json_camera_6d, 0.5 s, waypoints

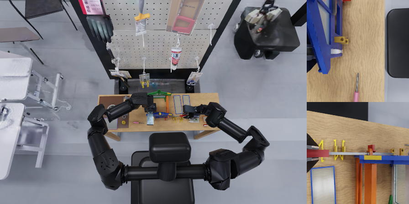R 237 102 1236, -48 29 83, -3 -95 31, 13. L -20 72 1239, 0 32 95, -100 3 -1, 12. Camera 1354, 0 -32 -95
{"right": {"position": [0.237, 0.102, 1.236], "rotation": [-0.877, -0.124, -0.464, -0.030, -0.950, 0.311], "gripper": 0.013}, "left": {"position": [-0.020, 0.072, 1.239], "rotation": [0.027, 0.947, -0.320, -1.000, 0.027, -0.006], "gripper": 0.012}}

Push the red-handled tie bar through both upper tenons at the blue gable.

{"right": {"position": [0.209, 0.102, 1.235], "rotation": [-0.876, -0.122, -0.467, -0.033, -0.950, 0.310], "gripper": 0.000}, "left": {"position": [-0.020, 0.072, 1.239], "rotation": [0.027, 0.947, -0.320, -1.000, 0.026, -0.006], "gripper": 0.000}}
